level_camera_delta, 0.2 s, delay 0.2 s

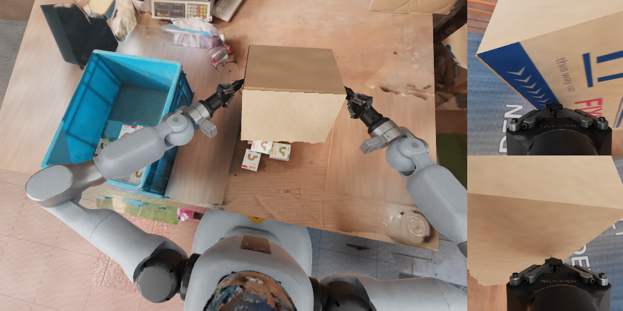R 315 734 444, -45 15 88, 6 -98 20, 0. L -17 732 482, 70 18 69, -3 98 -22, 0. Camera 1059, -7 96 27, 100 7 0

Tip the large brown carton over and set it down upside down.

R484531593525501495500 L540532584527494496501
